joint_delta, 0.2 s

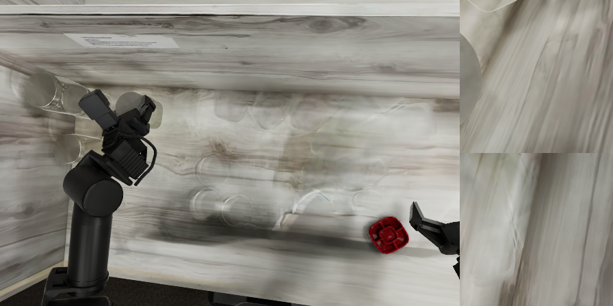R joints 56 -13 -24 -133 -13 24 24, 259 -342 150, 79 19 -59, 25 -97 2, 107. L joints 15 30 7 -115 64 42 50, 424 404 134, 63 33 -70, 48 -88 1, 85. Camera 312 30 842, 1 14 -99, 7 -99 -14

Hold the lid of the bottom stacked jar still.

R514467507503467490466500 L548541489446496513446459
